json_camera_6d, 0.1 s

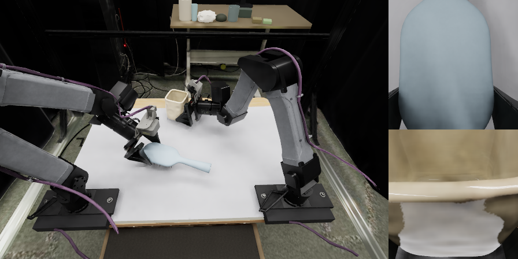R -53 -70 837, -92 -10 37, 35 -65 68, 81. L -129 75 632, 76 57 31, -29 72 -63, 71. Camera 572, 2 -70 -71
{"right": {"position": [-0.053, -0.070, 0.837], "rotation": [-0.174, -0.752, -0.635, 0.346, -0.651, 0.676], "gripper": 0.081}, "left": {"position": [-0.129, 0.075, 0.632], "rotation": [0.583, -0.388, -0.714, -0.290, 0.721, -0.629], "gripper": 0.071}}

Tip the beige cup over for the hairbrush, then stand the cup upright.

{"right": {"position": [-0.060, -0.082, 0.833], "rotation": [-0.159, -0.742, -0.651, 0.337, -0.661, 0.671], "gripper": 0.060}, "left": {"position": [-0.122, 0.086, 0.623], "rotation": [0.632, -0.487, -0.603, -0.138, 0.694, -0.706], "gripper": 0.050}}
